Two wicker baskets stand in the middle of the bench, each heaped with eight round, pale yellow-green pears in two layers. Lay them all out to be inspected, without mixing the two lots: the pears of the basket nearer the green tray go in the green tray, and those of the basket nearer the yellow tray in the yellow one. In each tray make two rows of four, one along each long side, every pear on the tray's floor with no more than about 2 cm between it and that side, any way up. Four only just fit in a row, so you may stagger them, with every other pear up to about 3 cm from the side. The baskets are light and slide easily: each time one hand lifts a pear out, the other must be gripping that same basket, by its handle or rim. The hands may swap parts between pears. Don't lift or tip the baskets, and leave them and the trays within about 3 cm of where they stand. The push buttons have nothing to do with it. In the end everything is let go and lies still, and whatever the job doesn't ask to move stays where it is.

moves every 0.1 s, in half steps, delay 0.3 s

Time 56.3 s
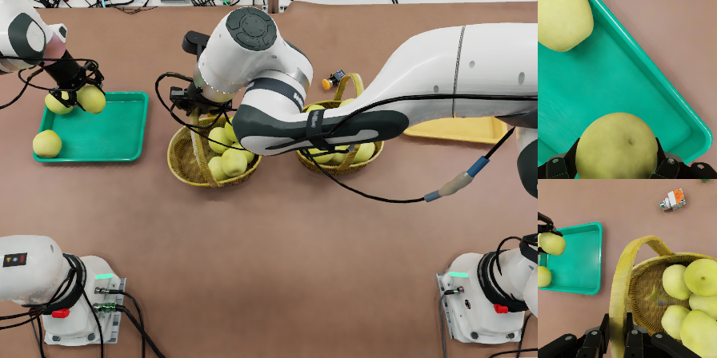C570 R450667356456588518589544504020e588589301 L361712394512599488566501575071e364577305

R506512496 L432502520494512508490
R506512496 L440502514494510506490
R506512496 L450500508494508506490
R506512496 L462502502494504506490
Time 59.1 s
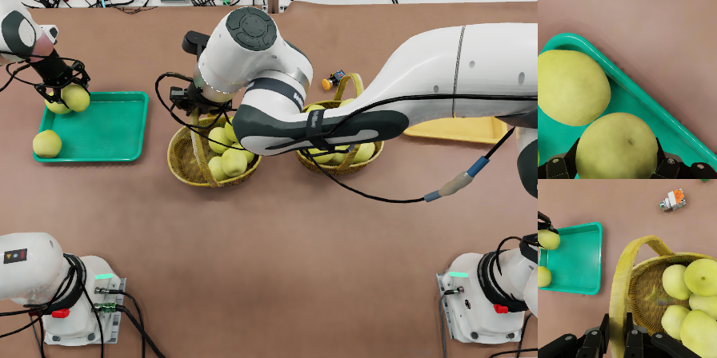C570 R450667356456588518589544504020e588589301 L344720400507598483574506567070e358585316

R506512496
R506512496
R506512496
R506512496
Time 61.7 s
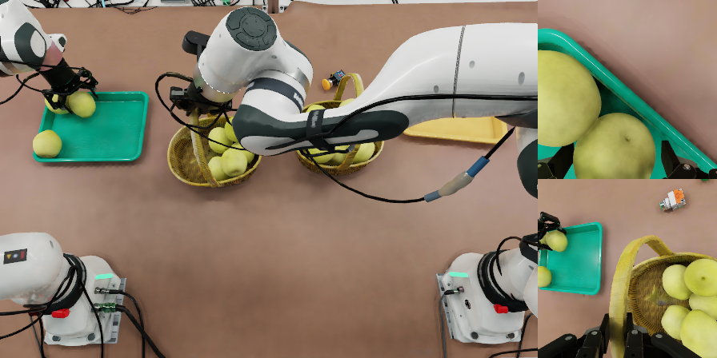C570 R450667356456588518589544504020e588589301 L345728400506598484574506567088e358588319

R506512496 L500496494
R506512496 L500496494
R506512496 L500496494
R506512496 L498474498
R506512496 L498452502
R506512496 L506438500500500498500
R506512496 L514432498500500496500
R506512496 L538444482500500490500
R506512496 L562458470498500484500
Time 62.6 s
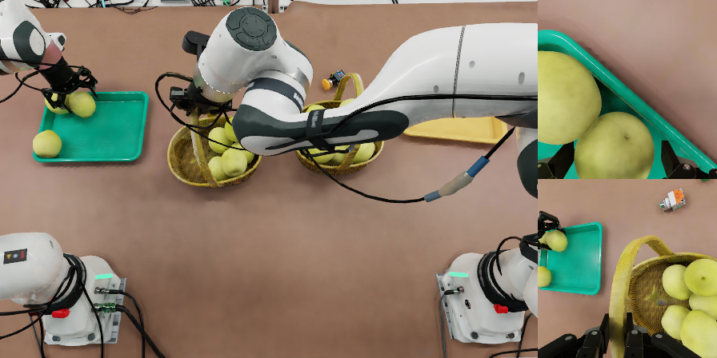C570 R450667356456588518589544504020e588589301 L345727400507598483574506567088e358588319

R506512496 L584470458498498478500
R506512496 L596476448500500476500
R506514496 L598476442500500476500
R506512496 L596474438502502476500
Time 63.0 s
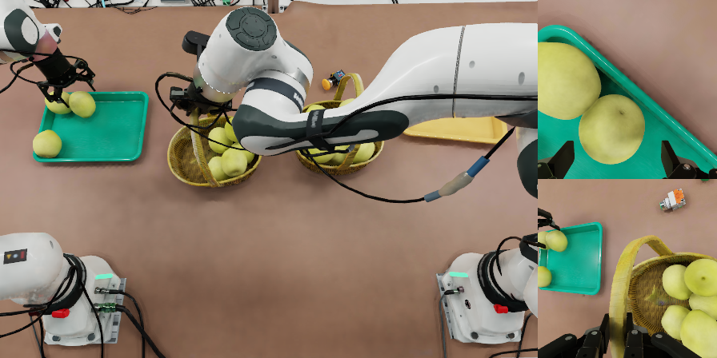C570 R450667356456588518589544504020e588589301 L347720400508598483574506567088e359585316

R506512496 L594470438502502474500
R506512496 L594470438502502474500
R506512496 L570474450502502480500
R506512496 L568474450504502480500
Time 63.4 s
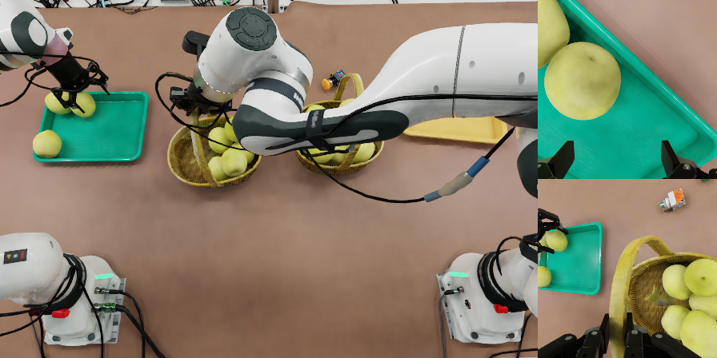C570 R450667356456588518589544504020e588589301 L361718395518596481573500568088e361582313

R506512496 L572472450504502480500
R506512496 L584472446504502476500
R506512496 L566474454504502482500
R506512496 L568474452504502482500
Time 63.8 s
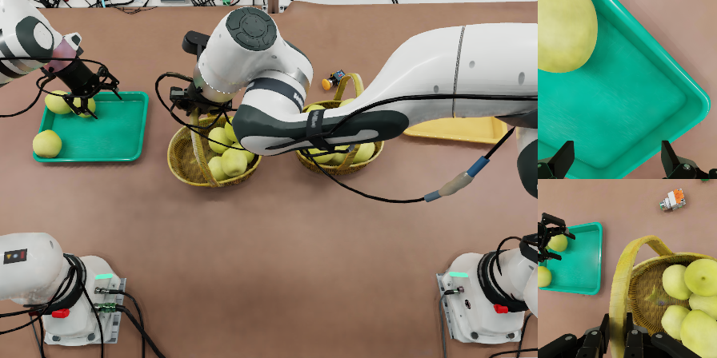C570 R450667356456588518589544504020e588589301 L374716388528594480572493569088e363579309

R506512496 L570472452504502480500
R506512496 L582472448504502478500
R506512496 L564476456504502482500
R506512496 L566474454504500484500
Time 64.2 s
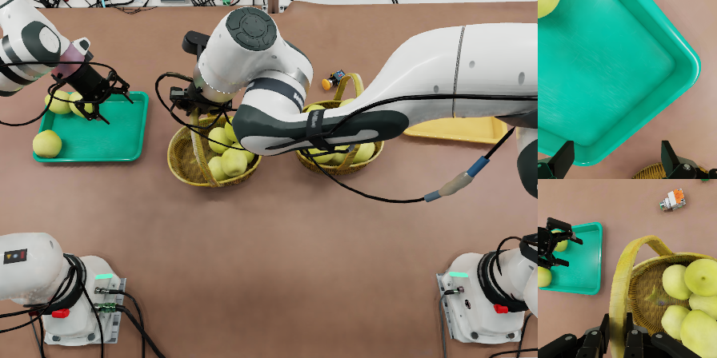C570 R450667356456588518589544504020e588589301 L384715384535591479572489569088e364577306

R506514496 L570472452504500482500
R506512496 L580472448504500480500
R506512496 L564474454506502484500
R506512496 L566474454506502484500
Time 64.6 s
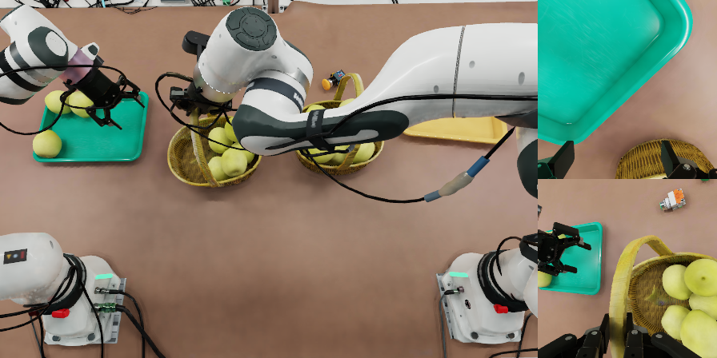C570 R450667356456588518589544504020e588589301 L396713378543588478570483569088e366575303

R506512496 L570474454506500484500
R506512496 L578472450506500480500
R506512496 L562476456506500484500
R506512496 L562476456506500484500
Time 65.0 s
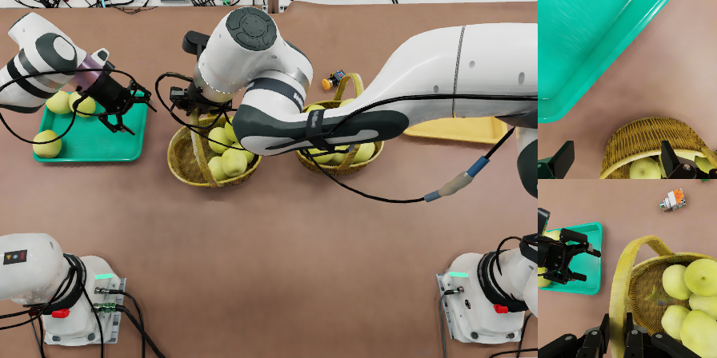C570 R450667356456588518589544504020e588589301 L407711372550584478569478569088e368574300

R506512496 L566476456506500484500
R506512496 L576474452506500482500
R506512496 L558478458506500486500
R506512496 L560476456506500484500
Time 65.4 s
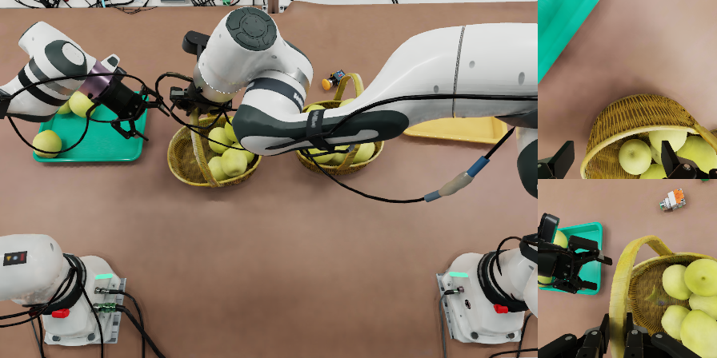C570 R450667356456588518589544504020e588589301 L418709367557579477566473569088e370573298

R506512496 L564476456506498482500
R506514496 L574474452506498480500
R506512496 L556478460506498486500
R506512496 L558478458506498486500
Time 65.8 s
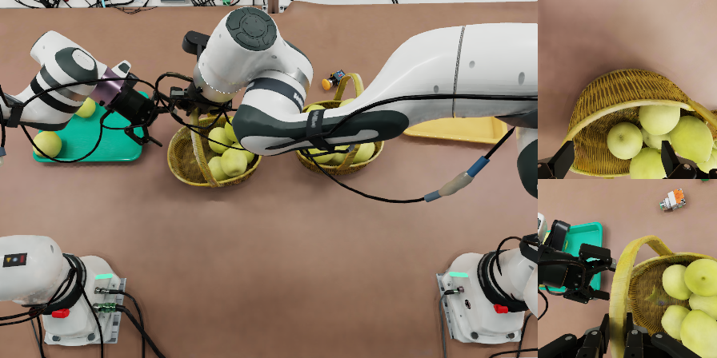C570 R450667356456588518589544504020e588589301 L429707362563574477564468570088e372572296

R506512496 L560476458506498484500
R506512496 L566476456506498482500
R506512496 L552480462506498486500
R506512496 L544482466506498486500
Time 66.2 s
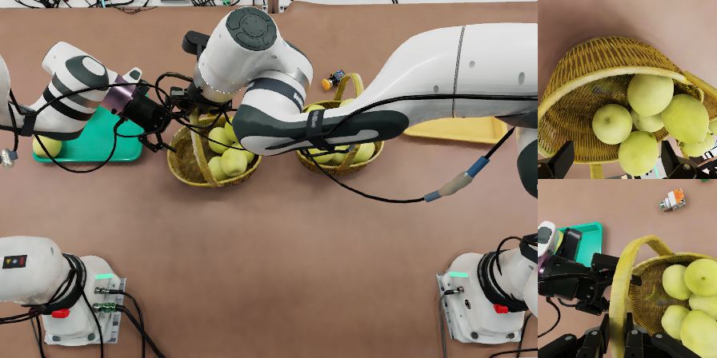C570 R450667356456588518589544504020e588589301 L439705357569568476561463570088e374572295

R506512496 L538482470506498488500
R506512496 L534482472508498488500
R506512496 L530484476508498490500
R506514496 L522488480508498492500
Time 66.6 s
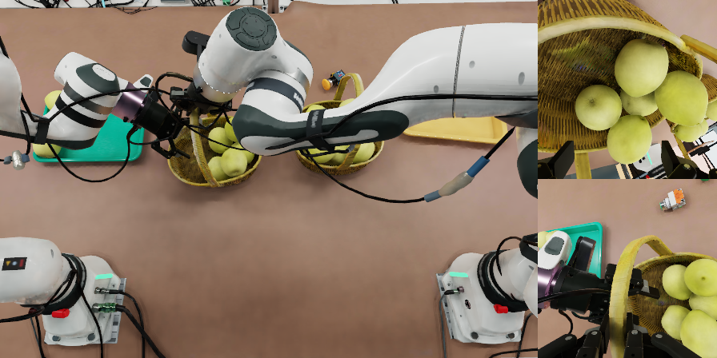C570 R450667356456588518589544504020e588589301 L449703352574563476558459571088e375572294

R506512496 L516492484506498494500
R506512496 L512494486506496496500
R506512496 L512498488506496496500
R506512496 L512500488506496496500
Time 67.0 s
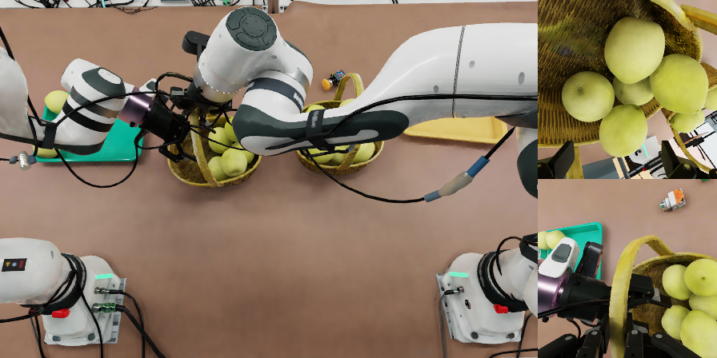C570 R450667356456588518589544504020e588589301 L454702349577559476556457571088e376571294

R506512496 L512502488508498498500
R506512496 L510504490508498498500
R506512496 L506504494508498498500
R506512496 L502506496508496500500
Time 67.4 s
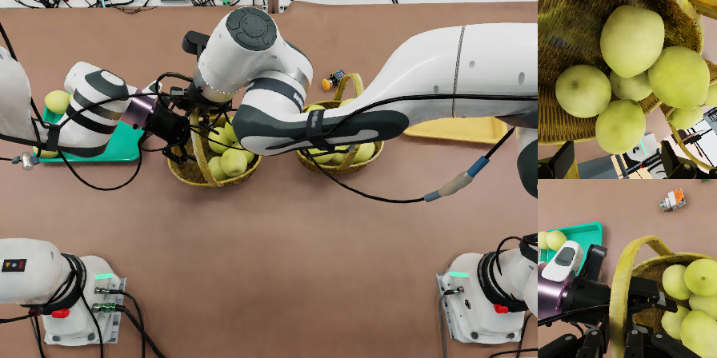C570 R450667356456588518589544504020e588589301 L457701348578558476555456571088e377571294

R506512496 L498506498506496500500
R506512496 L496508500506496500500
R506512496 L496508500508496500500
R506512496 L496506500508496500500
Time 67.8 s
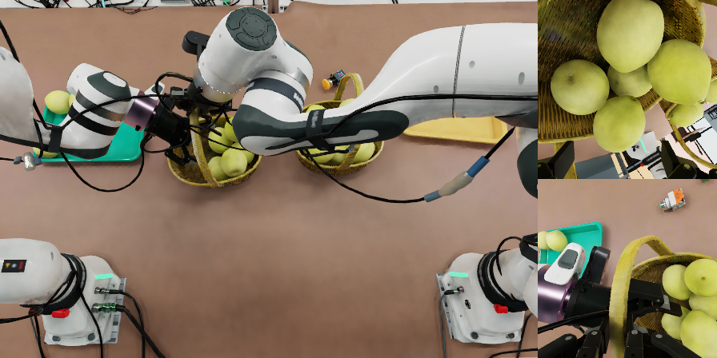C570 R450667356456588518589544504020e588589301 L459701347578557475555455571088e377571294

R506512496 L496506498506498502500
R506512496 L496502498
R506512496
R506512496 L498496502
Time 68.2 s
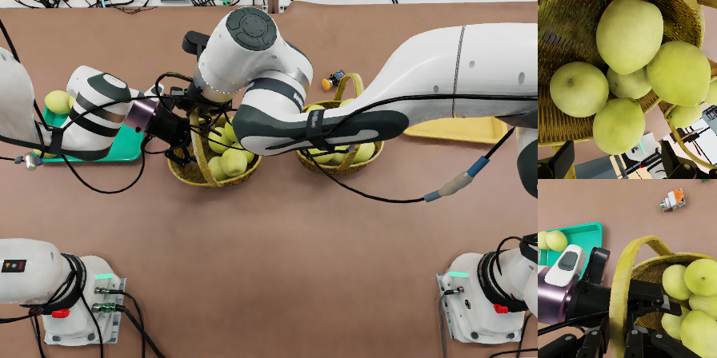C570 R450667356456588518589544504020e588589301 L459702347579557477554454570088e377571294

R506512496 L498494502
R506512496 L498494500
R506512496 L498494500
R506512496 L498496498
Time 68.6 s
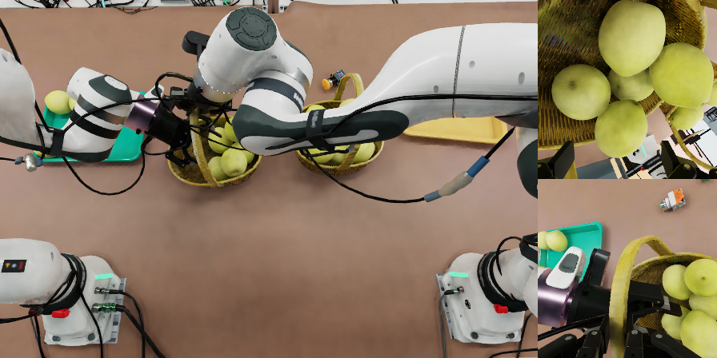C570 R450667356456588518589544504020e588589301 L458703346578558478554454570088e377571293

R506512496
R506512496
R506512496
R506512496
R506512496
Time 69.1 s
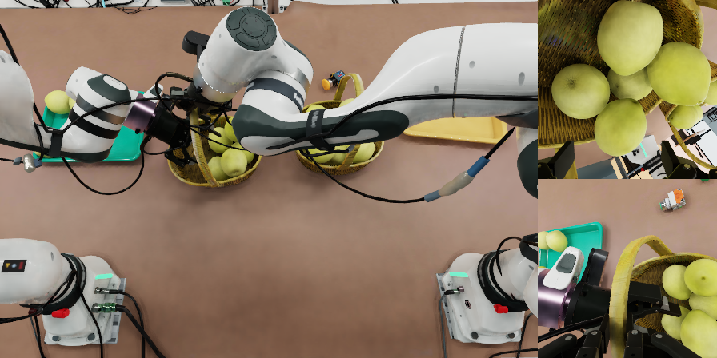C570 R450667356456588518589544504020e588589301 L458702346578559478554453570088e377571292

R506512496
R506512496 L516512498
R506512496 L532524496
R506512496 L548538490
R506512496 L560552488
R506512496 L566560486
R506512496 L568564490
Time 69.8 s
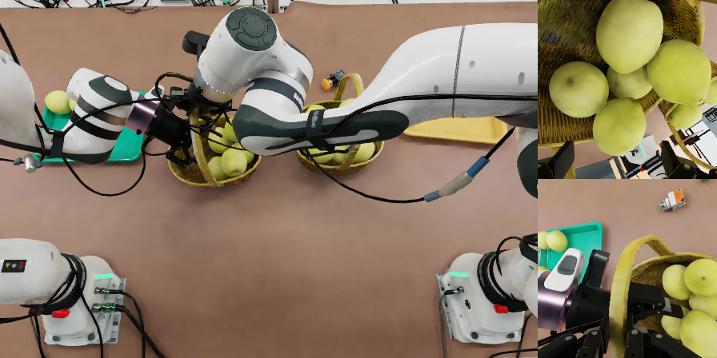C570 R450667356456588518589544504020e588589301 L460702346578559479554453570088e378571292

R506512496 L564558498
R506512496 L558554504
R506512496 L544542510
R506512496 L532532512
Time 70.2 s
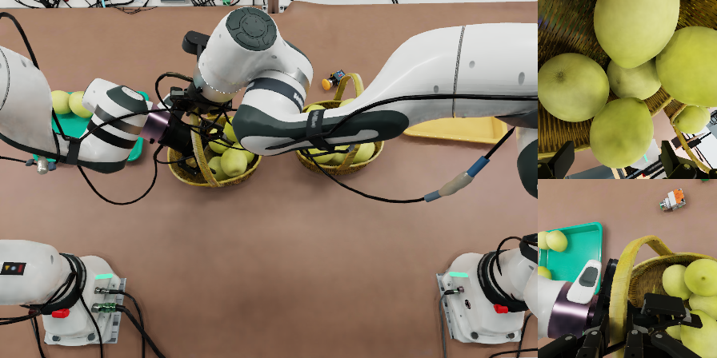C570 R450667356456588518589544504020e588589301 L466706342578559479554454570088e380572295

R506512496 L522524514
R506512496 L518520512
R506512496 L518520512
R506512496 L518520512
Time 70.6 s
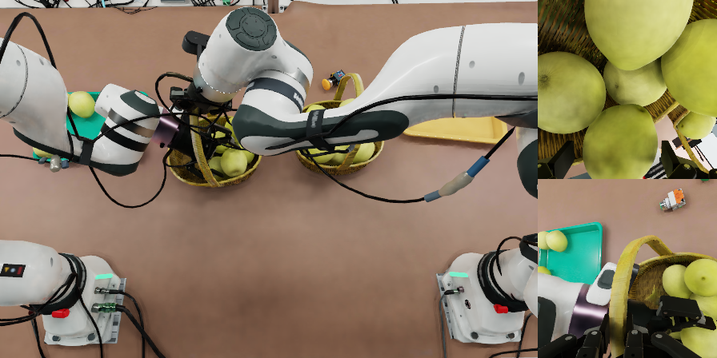C570 R450667356456588518589544504020e588589301 L471710341578559478554454570088e381575301

R506512496 L516520510500500498460
R506512496 L512518506498500498460
R506512496 L506514502498500498460
R506512496 L500508502500500498460
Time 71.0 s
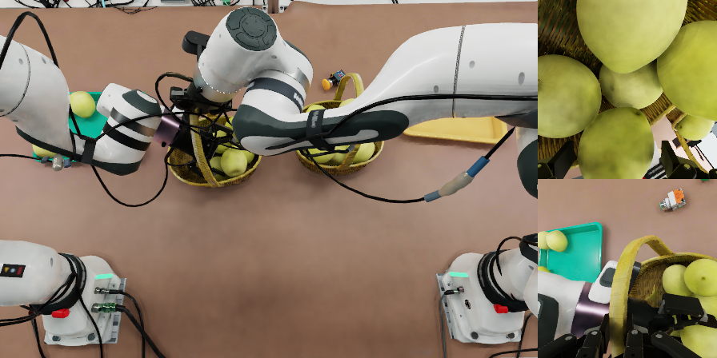C570 R450667356456588518589544504020e588589301 L472711342578559479554453570088e381576302

R506512496 L498504498500500500460
R506512496 L496502498500500500460
R506512496 L496502498500500502460
R506512496 L496502498
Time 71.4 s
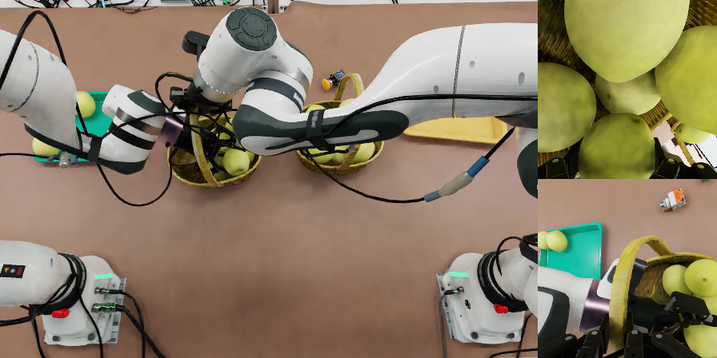C570 R450667356456588518589544504020e588589301 L473713343579558478554453570071e382578305

R506512496 L496502498
R506512496 L494502498
R506512496 L494502498
R506512496 L480484506
R506512496 L466468514
R506512496 L444446524
R506512496 L424426532
R506512496 L404422532
R506512496 L392426524
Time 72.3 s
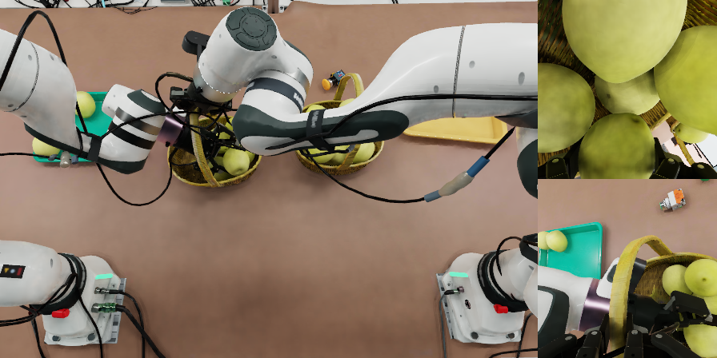C570 R450667356456588518589544504020e588589301 L473712344579557478554453570071e381577305

R506512496 L384442506
R506512496 L380458490494500506490
R506512496 L382466480494500508490
R506512496 L382472480494500510490
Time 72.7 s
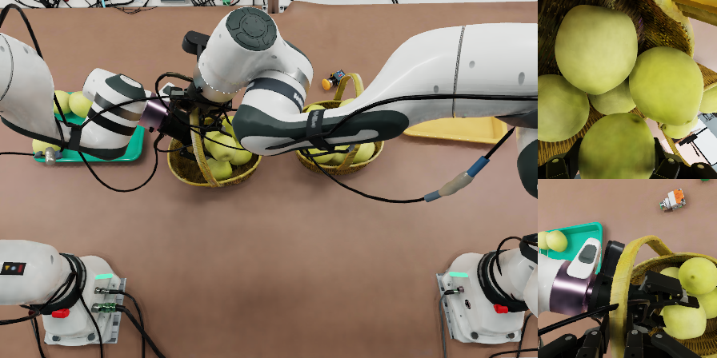C570 R450667356456588518589544504020e588589301 L463706352580557480553451569071e378575301

R506512496 L384472480494502512490
R506512496 L384472480494502514490
R506512496 L406472478494500512490
R506512496 L406474478494500514490
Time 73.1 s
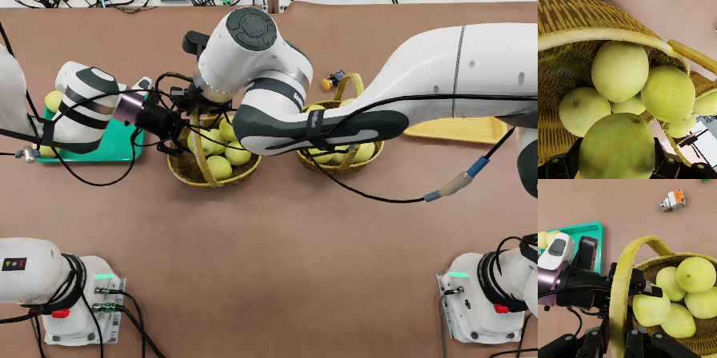C570 R450667356456588518589544504020e588589301 L448705355579558480553452569071e374573297

R506512496 L402478476494500518490
R506512496 L392480478494500520490
R506512496 L410476476494498516490
R506512496 L408478476494498518490
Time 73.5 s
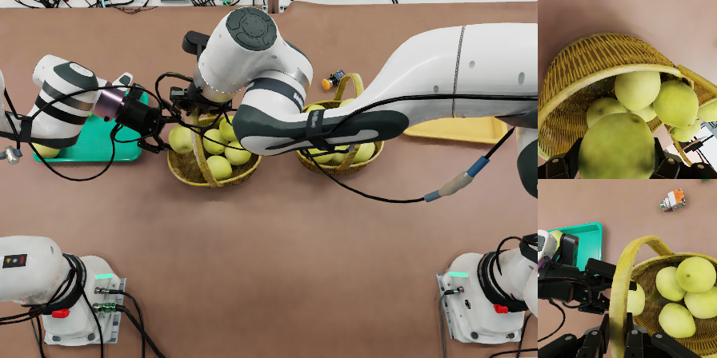C570 R450667356456588518589544504020e588589301 L435705357576562480556454569071e372572295

R506512496 L404482476494498522490
R506512496 L394486476494498526490
R506512496 L410484476494498522490
R506512496 L408488480496498524490
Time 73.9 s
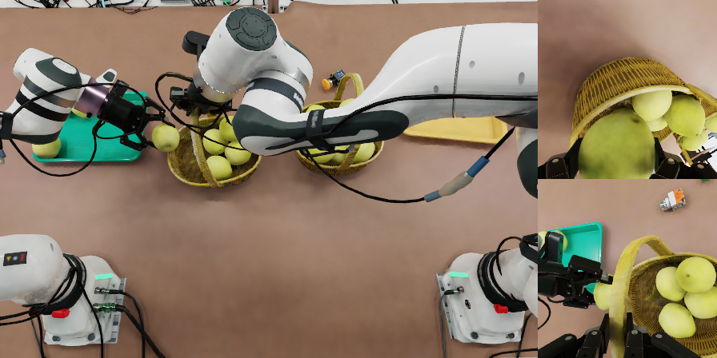C570 R450667356456588518589544504020e588589301 L423705358571567480559458569071e370571293

R506512496 L404492482496498528490
R506512496 L394496484496496534490
R506512496 L412492486496496528490
R506512496 L410490488498494528490
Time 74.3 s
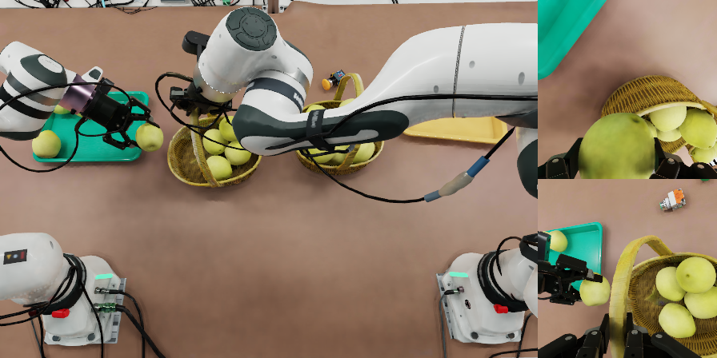C570 R450667356456588518589544504020e588589301 L411707359565573479563464569071e368570292

R506512496 L406492488498496530490
R506512496 L394496490498494534490
R506512496 L412490488498494528490
R506512496 L410490490498494528490
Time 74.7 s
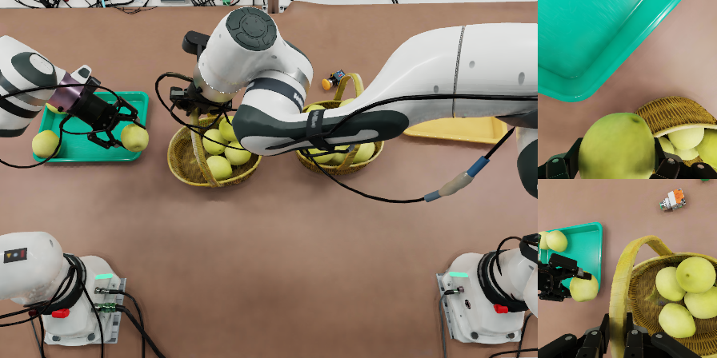C570 R450667356456588518589544504020e588589301 L399709360556580480566472569071e367570291

R506512496 L406492492498494530490
R506512496 L394494494498494534490
R506512496 L412490492498494528490
R506512496 L410490492498494526490
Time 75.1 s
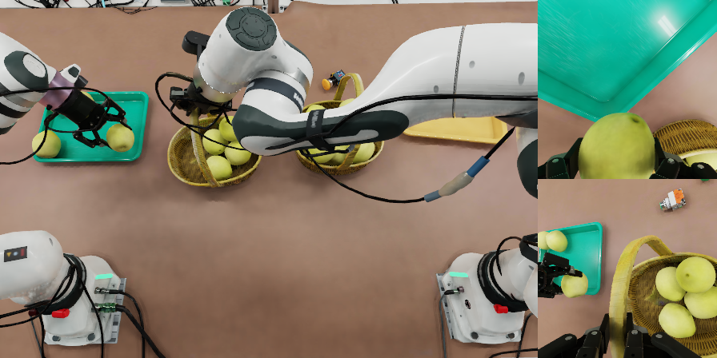C570 R450667356456588518589544504020e588589301 L387712362545587480569480569071e366570291

R506512496 L406494494498494528490
R506512496 L394498496498494530490
R506512496 L412496494498494526490
R506512496 L412498496498494526490
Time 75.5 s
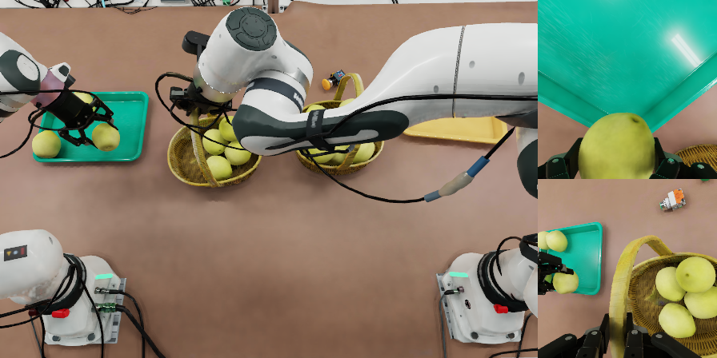C570 R450667356456588518589544504020e588589301 L375714363535592481571488570071e365570290

R506512496 L408504498498492526490
R506512496 L404506498498492528490
R506512496 L416506498496492524490
R506512496 L426506496496494520490
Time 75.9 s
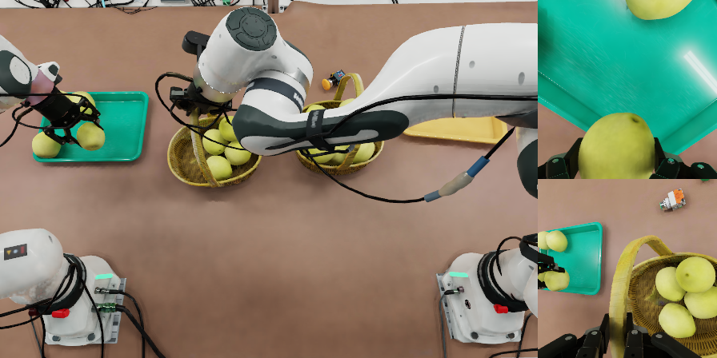C570 R450667356456588518589544504020e588589301 L363715364524596483571495570071e364570290

R506512496 L436504498496494518490
R506512496 L440502496498494516490
R506512496 L446500496498494516490
R506512496 L452498494498494514490
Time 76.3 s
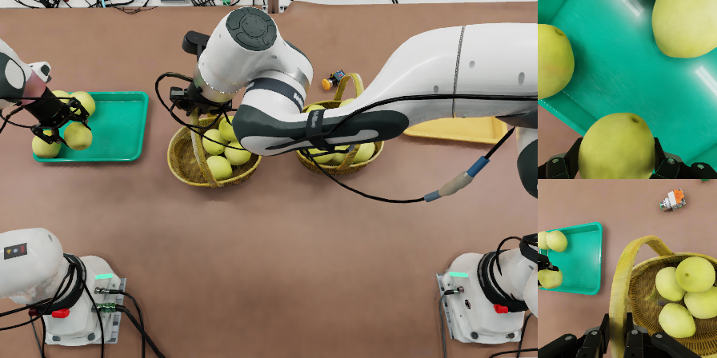C570 R450667356456588518589544504020e588589301 L353716365515598483571502571071e362571292

R506512496 L460500492496494512490
R506512496 L466504492496494510490
R506512496 L468508492496494510490
R506512496 L468510492498494510490
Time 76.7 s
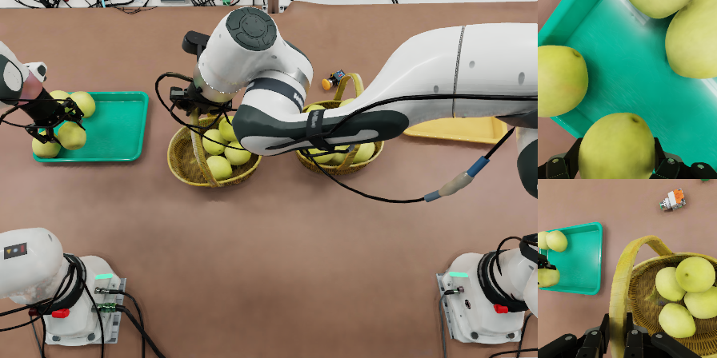C570 R450667356456588518589544504020e588589301 L348718366510598484570504571071e361571293

R506512496 L470508490498494510490
R506512496 L474502490498494508490
R506512496 L476496488496494508490
R506512496 L478492488496494506490
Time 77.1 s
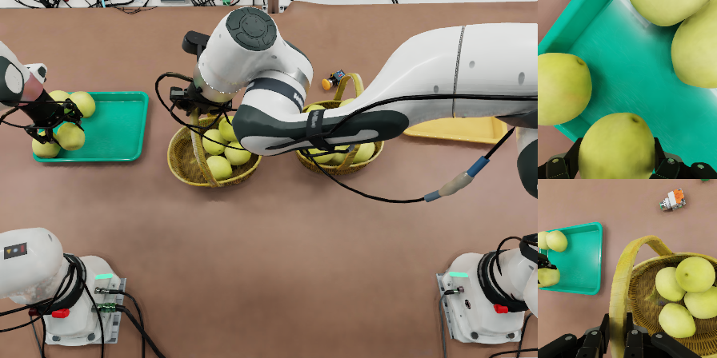C570 R450667356456588518589544504020e588589301 L346720367508598484570506571071e361572295

R506512496 L478490488498494506490
R506512496 L480490488498496506490
R506512496 L480490488496496506490
R506512496 L484490488498496506490
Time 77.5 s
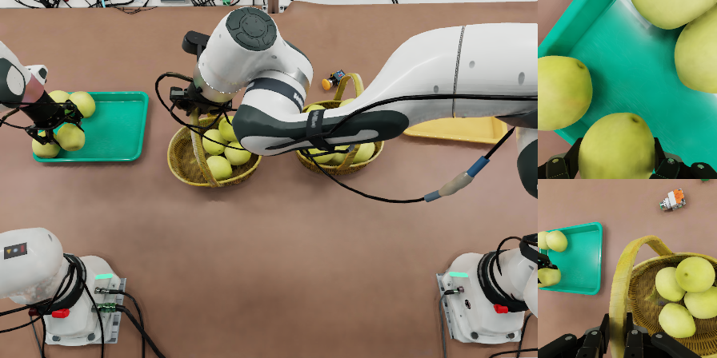C570 R450667356456588518589544504020e588589301 L345721367508598484570506571071e360573296

R506512496 L492490490
R506512496 L500490492
R506512496 L504490494
R506512496 L506490494
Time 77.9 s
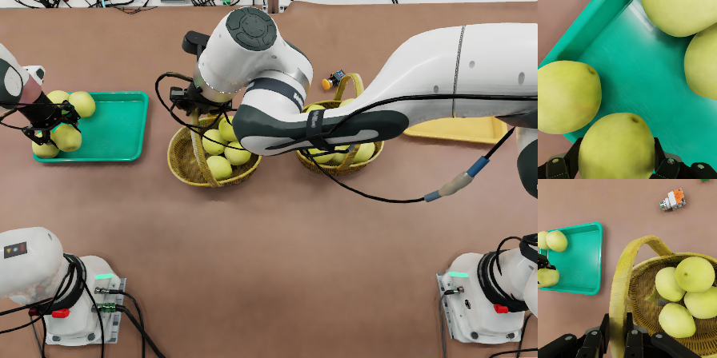C570 R450667356456588518589544504020e588589301 L343721366505598483568508573071e360573295

R506512496 L504490494
R506512496 L502492496
R506512496 L500494496
R506512496 L500498496
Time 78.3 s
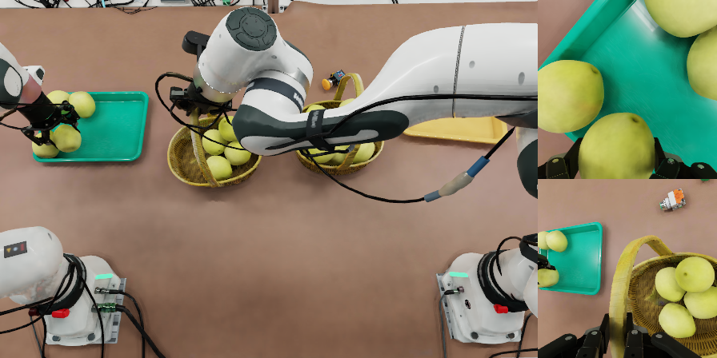C570 R450667356456588518589544504020e588589301 L343721366505598483568509573071e360572295

R506512496 L500502494
R506512496 L502502494
R506512496 L502502496
R506512496
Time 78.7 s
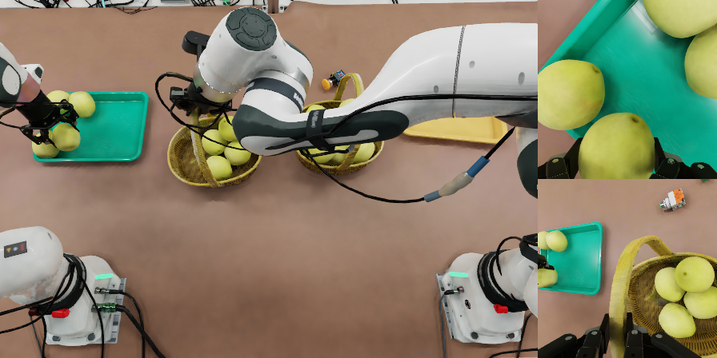C570 R450667356456588518589544504020e588589301 L343719366505598483568509573071e360572294

R506512496
R506512496
R506512496
R506512496 L500518500
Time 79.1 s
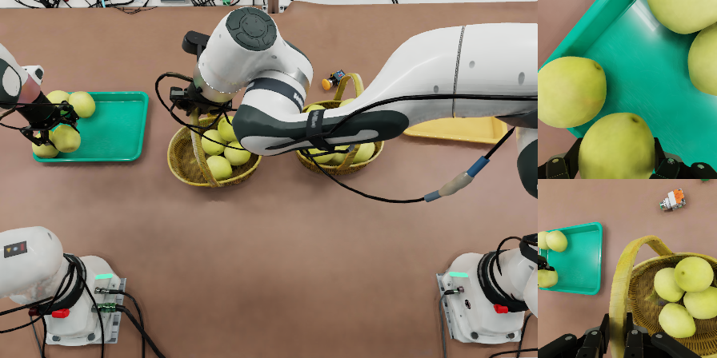C570 R450667356456588518589544504020e588589301 L343720365505598483568509573071e360572294

R506512496 L500536498
R506512496 L500546498
R506512496 L500552500
R506512496 L498546504
R506512496 L496538508
R506512496 L496530510
R506512496 L496524512
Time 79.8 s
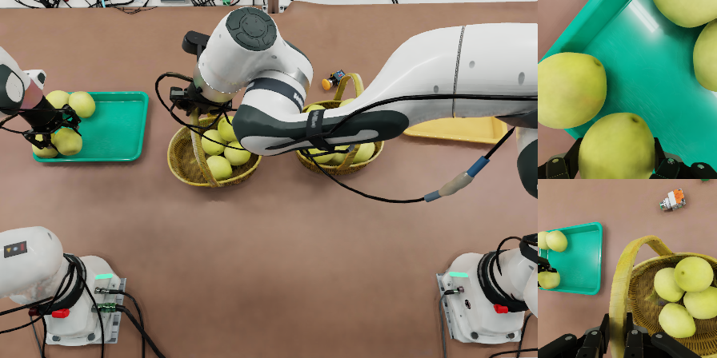C570 R450667356456588518589544504020e588589301 L343722364505599484568509573071e360572294

R506512496 L496520512
R506512496 L494514512
R506512496 L494508510498500500518
R506512496 L494502508498500500518
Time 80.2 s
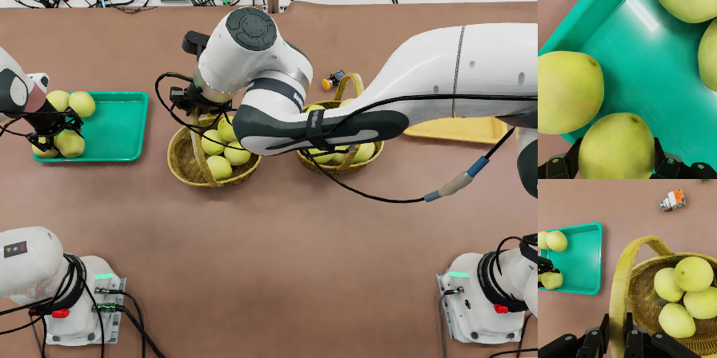C570 R450667356456588518589544504020e588589301 L344725363505599484568509573071e359573296

R506512496 L496498504498500500518
R506512496 L498498500498500500514
R506512496 L500498496
R506512496 L502496494
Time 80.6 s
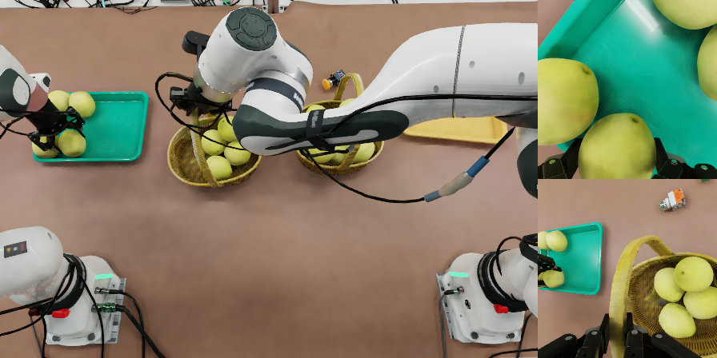C570 R450667356456588518589544504020e588589301 L343727365505598483568509573074e358574299

R506512496 L502496494
R506512496 L502496496
R506512496 L502496498
R506512496 L502496498
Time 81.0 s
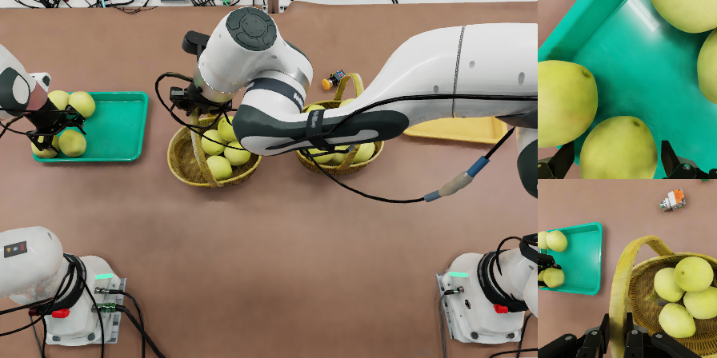C570 R450667356456588518589544504020e588589301 L343727365505598483568509573088e358575300

R506512496 L502496498
R506512496
R506512496 L502476502
R506512496 L500454506
R506512496 L508440508502500498500
R506512496 L516432506504502498500
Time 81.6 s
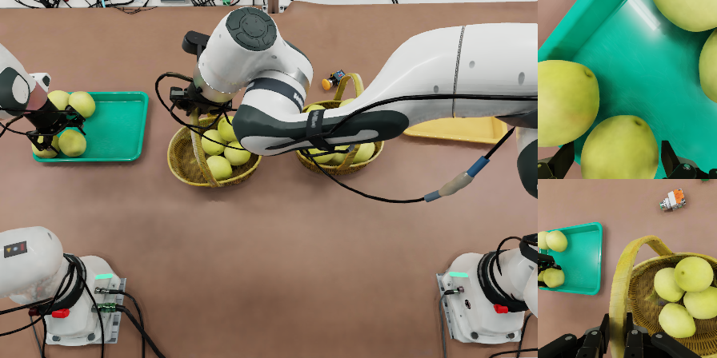C570 R450667356456588518589544504020e588589301 L343727365505598482568510573088e358574299

R506512496 L542442496504506494500
R506512496 L566456488504510488500
R506512496 L592468480504514482500
R506512496 L606476474506516480500
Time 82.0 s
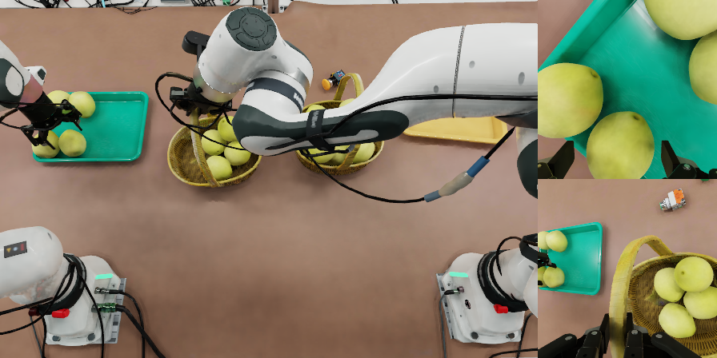C570 R450667356456588518589544504020e588589301 L342721366505598481568510572088e359573297

R506512496 L602478470506518480500
R506512496 L602476466508518480500
R506512496 L602474466508518478500
R506512496 L604472464508518478500
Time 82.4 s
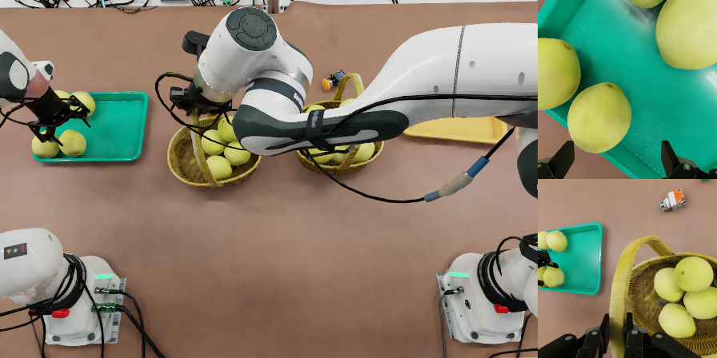C570 R450667356456588518589544504020e588589301 L353717366509598481573506568088e362571293

R506512496 L576476470508514484500
R506512496 L576474472508514484500
R506512496 L582474472510514484500
R506512496 L594472468510516480500
